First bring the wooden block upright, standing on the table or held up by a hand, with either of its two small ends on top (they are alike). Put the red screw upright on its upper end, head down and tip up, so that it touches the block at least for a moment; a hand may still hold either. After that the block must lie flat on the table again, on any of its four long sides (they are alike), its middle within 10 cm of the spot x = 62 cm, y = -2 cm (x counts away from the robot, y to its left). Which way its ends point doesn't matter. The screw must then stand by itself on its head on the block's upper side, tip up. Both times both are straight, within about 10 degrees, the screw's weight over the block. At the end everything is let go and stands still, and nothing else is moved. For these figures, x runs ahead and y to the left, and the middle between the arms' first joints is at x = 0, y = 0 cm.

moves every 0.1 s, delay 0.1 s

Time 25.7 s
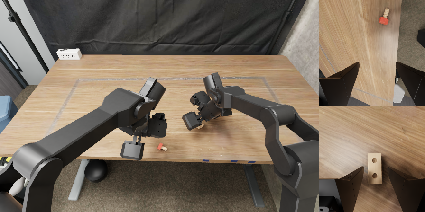C548 R536650366479591536588502547046 L478627335489592538484536408070

R500505500
R499505500
R500505500
R500506500
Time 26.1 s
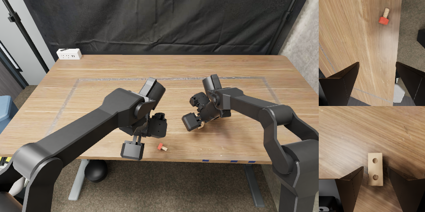C548 R536652366479591536588502547046 L478627335489592538484536408070

R499505501
R499505501
R499505500
R500503500
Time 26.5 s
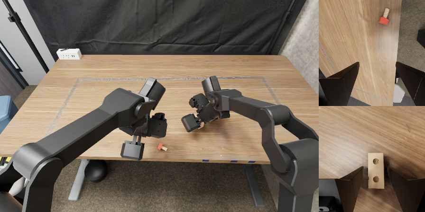C548 R536653366479591536588502547046 L478627335489592538484536408070

R500502500500499500460
R499501500500499500460
R499500500500500500468
R500501500500500500478
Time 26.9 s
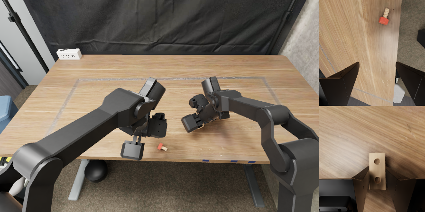C548 R536654366479591536588501547023 L478627335489592538484536408070

R500501500500500500478
R500501499500500500478
hold
hold
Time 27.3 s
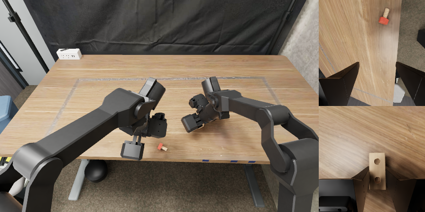C548 R535654366479591536588501547023 L478627335489592538484536408070

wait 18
R500487501
R501475502501500501490
R503469506510501504490
R504471507517501507490
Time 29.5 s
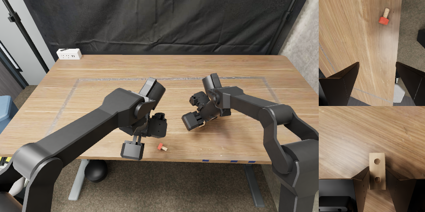C548 R536647367478589539588501547022 L478627335489592538484536408070

R505474507520501508490
R505473508520502509490
R506473508520502509490
R507473509520502508490
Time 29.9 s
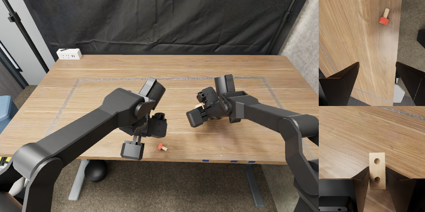C548 R538638370470572562590499545022 L478627335489592538484536408070

R508472510519502508490
R508472510519502508490
R510472510520502509490
R510473510520502508490
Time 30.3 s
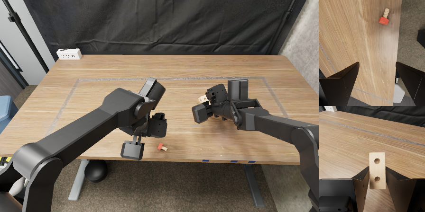C548 R542628374465550579591498541022 L478627335489592538484536408070

R510471510520502508490
R511471510519501508490
R511471510519501509490
R512473510520502509490
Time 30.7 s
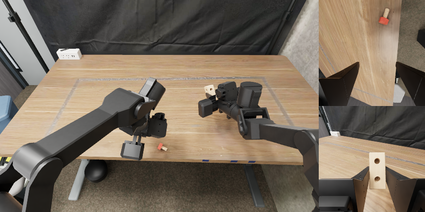C548 R546618378463523590592498538022 L478627335489592538484536408070

R512472510520502508490
R511472510520502508490
R512472510519502508490
R512472510519502508490
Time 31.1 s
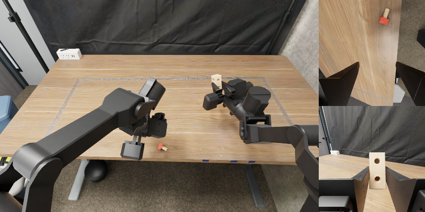C548 R551608383465494594594499535022 L478627335489592538484536408070

R511472509520502508490
R512472508520502508490
R513469509517502507490
R513466510515501506490
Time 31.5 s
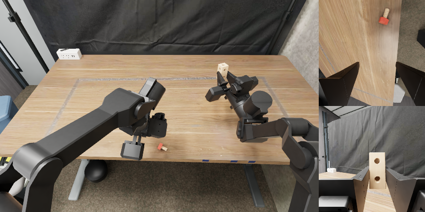C548 R555597387470467590595501532022 L478627335489592538484536408070

R507478507509500504490
R503491502503500502490
hold
hold
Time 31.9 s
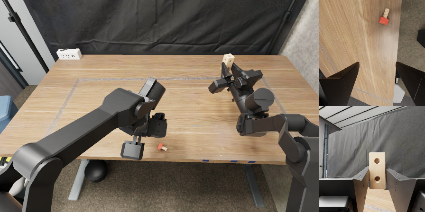C548 R557592389472461587595502532022 L478627335489592538484536408070

R500497500
R500497499
R500498499
hold
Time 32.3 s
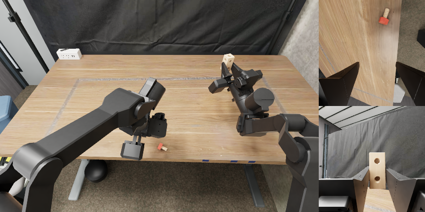C548 R557592389472460587595502532022 L478627335489592538484536408070

hold
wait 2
L502501501499500501500
L510505503495502503500
L521510505492504505500
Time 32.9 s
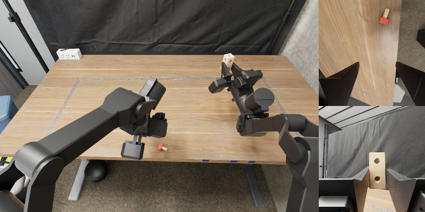C548 R557592389472460587595502532022 L480628336488593536483534407070

L530515505489506507500
L535521502486508509500
L536525500485508510500
L534527497486508510500
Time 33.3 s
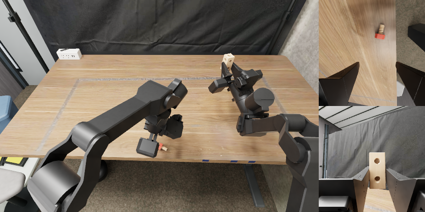C548 R557592389472460587595502532022 L493636337479596520471514405070

L530526494488507509500
L523522494491506508500
L514513495495504505500
L505505498
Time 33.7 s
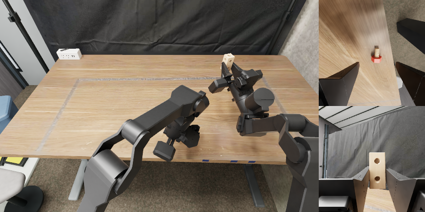C548 R557592389472460587595502532022 L502644334471595510463499407070

hold
hold
hold
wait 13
L499503501500500500462
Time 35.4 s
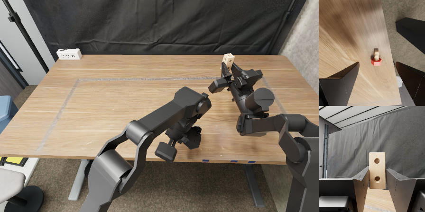C548 R557592389472460587595502532022 L502645334470595510462498408070

L499508500500501500462
L498509500500501500478
L498508500
L498507500500501500505
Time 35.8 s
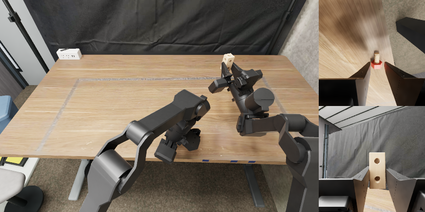C548 R557592389472460587595502532022 L502648334470595510461497408034

L498507500
L499504500
L499503501
L499504500
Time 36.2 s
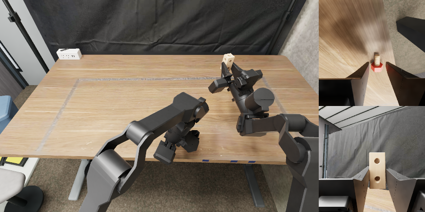C548 R557592389472460587595502532022 L501650334470595510460497408032

L499505500
L499504500
L499505500
L499505500
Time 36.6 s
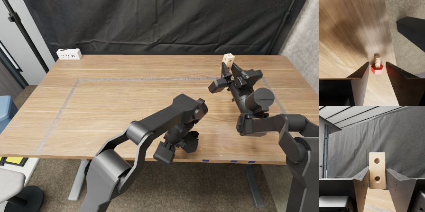C548 R557592389472460587595502532022 L501652334470595510460498408032

L498505500
L499504500
L499504500
L499504500
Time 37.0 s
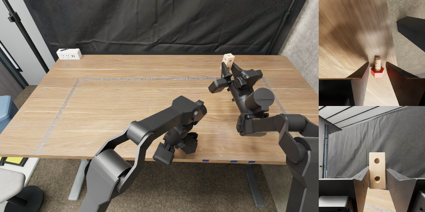C548 R557592389472460587595502532022 L501654334470595510460498408032

L499506499
L499504500
L499502500500500500468
L499501500500500500468
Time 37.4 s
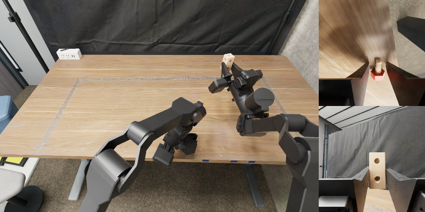C548 R557592389472460587595502532022 L500655335470595511460498408016

L499501500500500500484
L500500500500500500491
L499500499499500500491
L500500499499500500491
hold
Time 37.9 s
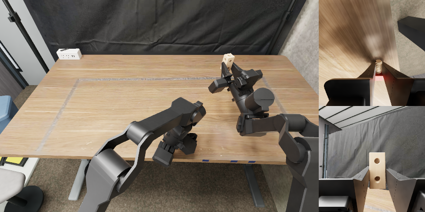C548 R557592389472460587595502532022 L500655335470595511460498408009

hold
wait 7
R497501501 L497495502501499499491
R494503501500499499490 L496490505
R492503500501497500490 L495488507502498498491
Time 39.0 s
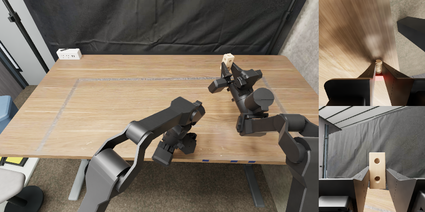C548 R556592389471460587595502532022 L499654335471595510461499408009

R494502500 L498490505502499498491
R494502500 L498490505504495495491
R492503500500498499490 L497489506505491492491
R493503500 L498488505506491492491
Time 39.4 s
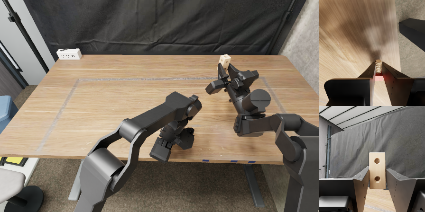C548 R553593389469459586594502535022 L498649338476596513468505405009

R493502500500498500490 L497489506506492492491
R491503500 L497488507506491491491
R492503500500498500490 L498488507505491491491
R492503500 L498488506506491491491
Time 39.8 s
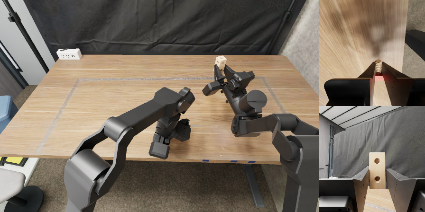C548 R550594389466460585593502538022 L497645341486597518482515403009

R491503500500498500490 L498488507506491491491
R491502500 L498488507506492491491
R490503500500497500490 L498488507505492491491
R491502500 L499488507506492490491
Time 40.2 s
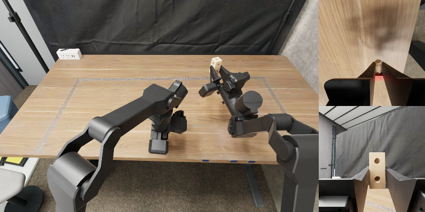C548 R546595389464460584592502540022 L496641343495597524495524403009

R490503500500498500490 L498488508506492491491
R489504500500498500490 L497488509505492491491
R489503500500498500490 L497487508505492491491
R489503500500498500490 L499487508506492490491
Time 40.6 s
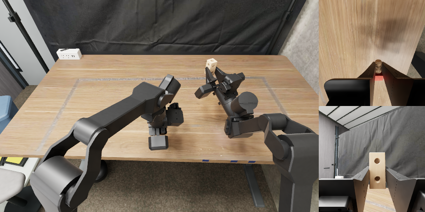C548 R542597388461460583590501543022 L495636347504595531510531405009

R489502500500498500490 L499487509506492490491
R489503500500498500490 L498488509505492490491
R488503500500497500490 L498488509505492490491
R493503500 L499492505503495494491
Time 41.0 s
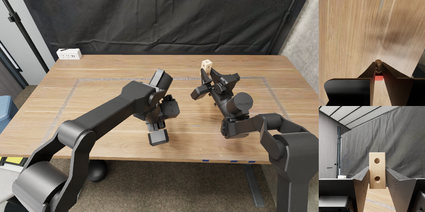C548 R537598389459460582589502546022 L494631351512591539525535410009

R493502500 L499492505503496494491
R491504501500499500490 L499490507505495492491
R488503500500498500490 L499486510506493490491
R492503500 L500491506504495493491
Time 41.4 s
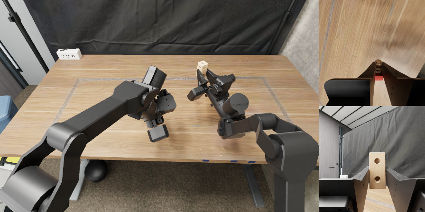C548 R534599388457460581588502548022 L494628354518587546536537414009

R492502500500499500490 L499491506503496493491
R490502500501498500490 L499489507504495492491
R489503500 L499486510505494490491
R492502500 L500491507504496493491
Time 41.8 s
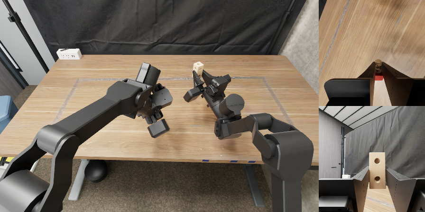C548 R530600388455460580587502550022 L493624357524582552546537419009

R492502500500498500490 L500491506504496493491
R490503501 L499489508505495492491
R487503500500497500490 L500487509505495490491
R490502500 L500489507504497492491
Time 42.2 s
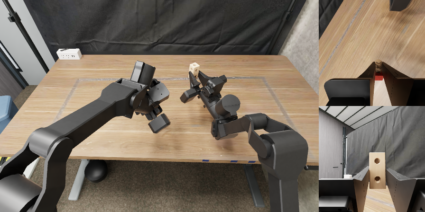C548 R526601388453460579586502552022 L493620360529576558555536425009

R490503500 L499490507504497492491
R489503501500498500490 L499489508505496491491
R487504500 L500488510505495490491
R490502500 L500489508504497492491
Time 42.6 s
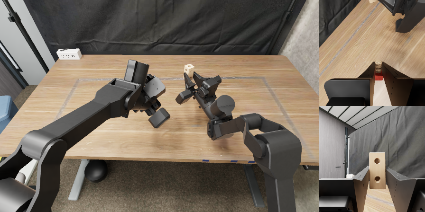C548 R521602388451460577584502554022 L493616363534569564563534430009

R490503500500498500490 L499489507504497492491
R488503500 L500488508504497491491
R488504500500498500490 L500488510505496490491
R489502500 L500489508504497492491
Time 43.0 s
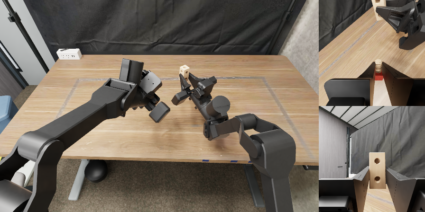C548 R517603388449460576583502556022 L493612367539561569570529435009

R490502501500498500490 L501490508504498492491
R488503500 L501488509505498491491
R487504500500498500490 L500488510505498490491
R489504500500498500490 L499489508504498491491
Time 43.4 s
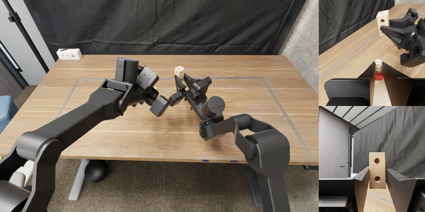C548 R512605388447460575581502558022 L493607371543551574576524439009

R490503501500498500490 L500490508504499491491
R489504500500498500490 L500489509505499491491
R487503500500497500490 L501488510505499490491
R488503500 L501491508504499491491
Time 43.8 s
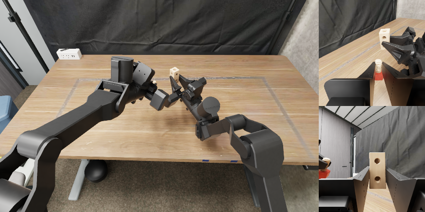C548 R508606388445460573580502560022 L493603375548540578580518442009

R488503500500498500490 L501490508505499491491
R488503500500498500490 L501489509505500491491
R487503500 L501488509505500491491
R489504500500498500490 L501489508504500491491
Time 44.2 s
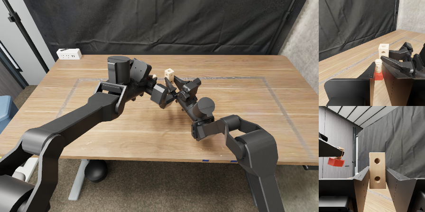C548 R503607388443460572578502563022 L493599379551529581582511444009

R489503500 L501490507504500492491
R491503500500498500490 L501491507504501493491
R492502500 L500492507504501494491
R492502500500498500490 L501492505503501494491
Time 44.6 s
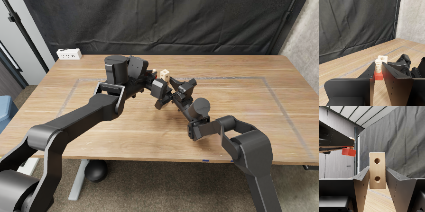C548 R499608388442460570577502564022 L493596381554520582582506444009

R492502501 L501492505503501495491
R493502500500498499490 L501493504503501495491
R496502500 L501495503502500496491
R496501500 L501496503501500497491
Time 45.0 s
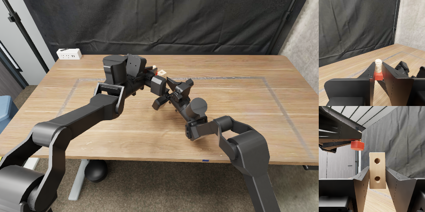C548 R496609388439460569575501566022 L494594383556513582582502443009

R495502500 L501496503502501498491
R496502501 L501495503
R496501500 L501495503501500498491
R497501500 L501495503501500498491
